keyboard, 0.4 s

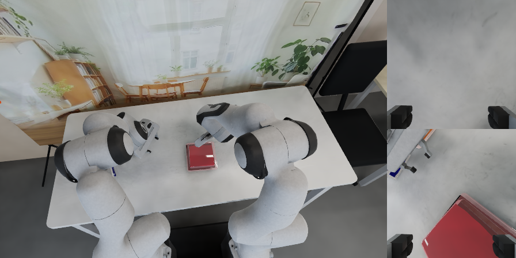R 26 1036 610, -56 83 -5, 58 43 69, 78. L -246 1107 631, 40 92 1, 45 -21 87, 74. Camera 1182, -2 83 55, 100 2 0

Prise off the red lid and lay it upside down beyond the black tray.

R> d21 f9 s6 k7 e9 j2 x1 L> d39 f9 s27 k4 q8 l7
